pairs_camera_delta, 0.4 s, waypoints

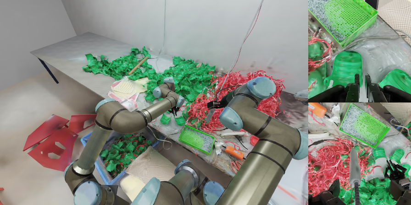R 353 31 711, 1 26 97, -100 -1 1, 88. L 176 101 1089, 22 87 44, -95 30 -11, 12. Camera 959, -3 -68 -73

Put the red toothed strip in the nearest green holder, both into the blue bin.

L: position x=+4 y=+8 z=+5 grip=-1
